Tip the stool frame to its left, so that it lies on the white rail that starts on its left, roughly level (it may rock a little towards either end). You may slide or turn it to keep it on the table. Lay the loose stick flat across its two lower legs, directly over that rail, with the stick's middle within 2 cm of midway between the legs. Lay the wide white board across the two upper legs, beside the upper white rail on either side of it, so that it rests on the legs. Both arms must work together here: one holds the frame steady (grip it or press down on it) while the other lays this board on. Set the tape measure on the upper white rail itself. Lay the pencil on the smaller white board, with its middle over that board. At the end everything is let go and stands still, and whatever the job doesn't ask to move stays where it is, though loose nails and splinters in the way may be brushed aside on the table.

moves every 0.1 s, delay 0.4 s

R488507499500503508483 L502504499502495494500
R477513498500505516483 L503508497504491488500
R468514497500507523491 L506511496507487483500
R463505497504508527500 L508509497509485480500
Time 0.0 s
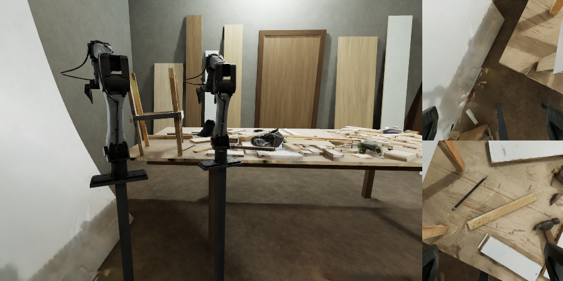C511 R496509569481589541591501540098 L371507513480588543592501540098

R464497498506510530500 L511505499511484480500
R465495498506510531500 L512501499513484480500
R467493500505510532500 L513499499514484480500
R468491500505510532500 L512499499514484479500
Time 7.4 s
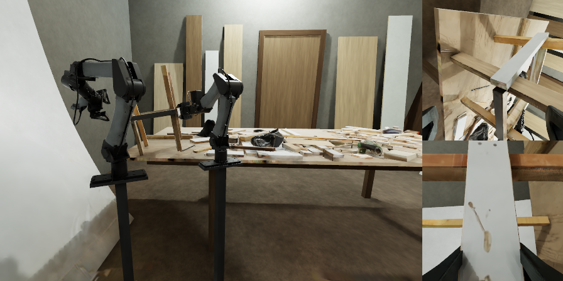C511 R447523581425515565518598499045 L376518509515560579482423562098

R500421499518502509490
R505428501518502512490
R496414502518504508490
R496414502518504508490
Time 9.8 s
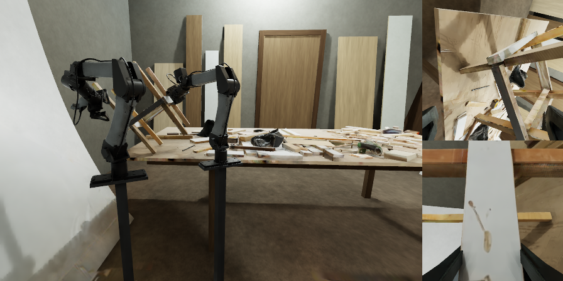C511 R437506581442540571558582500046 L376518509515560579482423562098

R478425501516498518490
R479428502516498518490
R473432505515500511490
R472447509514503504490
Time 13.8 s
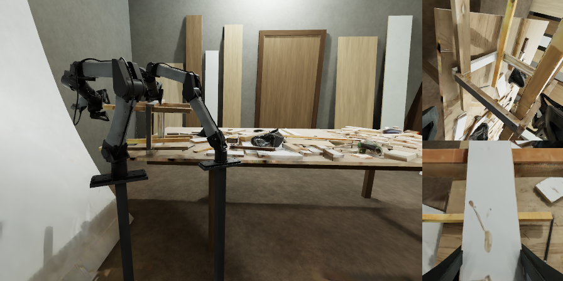C511 R420511576497567574600504500046 L376518509515560579482423562098

R508491504505503498490
R506493503503502499490
R505494502
R504495501
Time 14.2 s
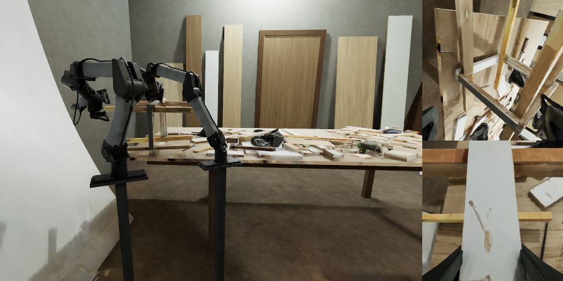C511 R421510577501564577600501498046 L376518509515560579482423562098

R503496500
R502504501499500502490
R501511501498500503490
R500513501498500504490
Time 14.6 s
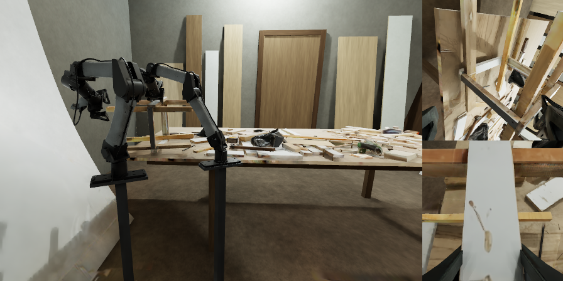C511 R422509578503562578600500497046 L376518509515560579482423562098

R499508500498500504490
R497506496497499504490
R495508496497498504490
R495508496497498504490
R494511497497499503490
R492513496496499502490
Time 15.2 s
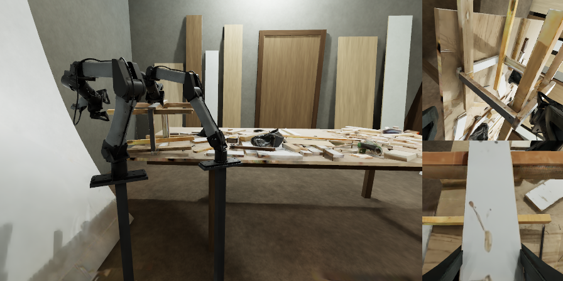C511 R422512579505562579600499495046 L376518509515560579482423562098

R491516496496499502490
R490518497496499501490
R490518497496498501490
R490518497496498501490
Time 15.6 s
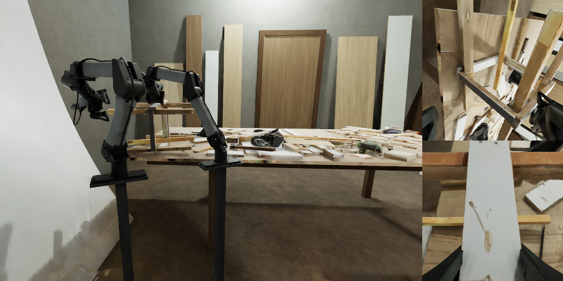C511 R422513579505561579600499495046 L376518509515560579482423562098

R490518497496498501490
R490518496496498501490
R490518496496498501490
R490517496495498501490
R491517496494498501490
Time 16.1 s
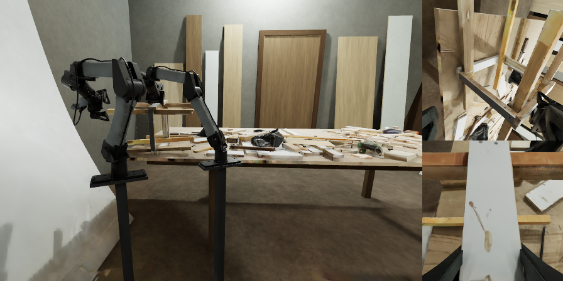C511 R422513579505561579600499495046 L376518509515560579482423562098

R491517495494498501490
R491516496494498501490
R493511495496498501530
R495505493497499501530
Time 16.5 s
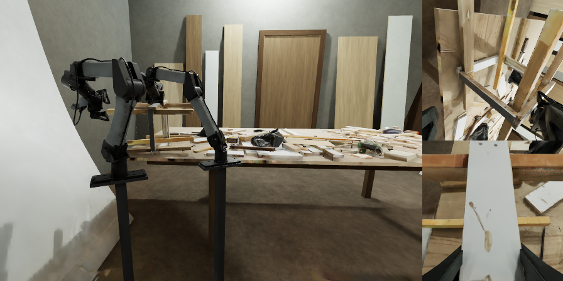C511 R422513580505559580600499495046 L376518509515560579482423562098

R498499492499499500526
R512500487497499489500
R512494478504498487500
R511489470511498485500
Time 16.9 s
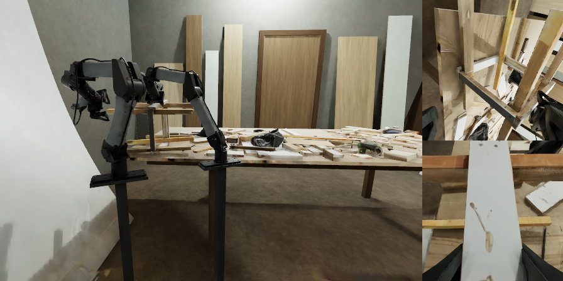C511 R420512580503558581600504494061 L376518509515560579482423562098

R517487461513497486500
R523485458512496488500
R540491469500497490500
R553499482488498491500
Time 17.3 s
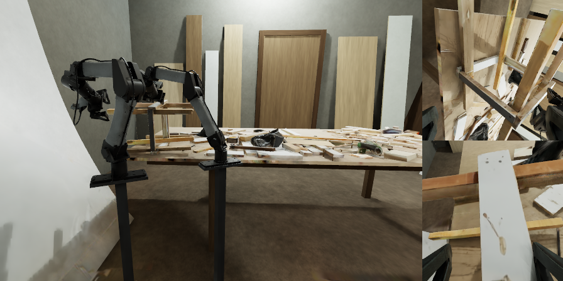C511 R419508579502552585599512491075 L376518509515560579482423562098

R559514493479498490500
R561533497472497486500
R549544496472496481500
R545553494470495480500
